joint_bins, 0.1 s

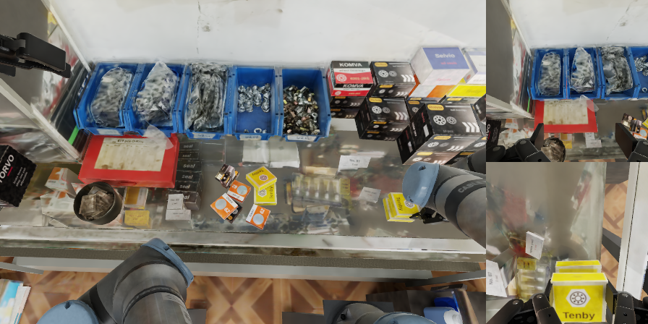R joints -103 -89 -139 -44 99 76, 313 -445 45, 0 15 -99, -100 0 0, 62. L joints -45 -53 -111 -86 69 42, 376 321 432, 48 -3 -87, -4 -100 1, 88. Camera 58 -10 734, 48 2 -88, 3 -100 -1

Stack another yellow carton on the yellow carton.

128 128 128 128 128 128 234 128 128 128 128 128 128 255
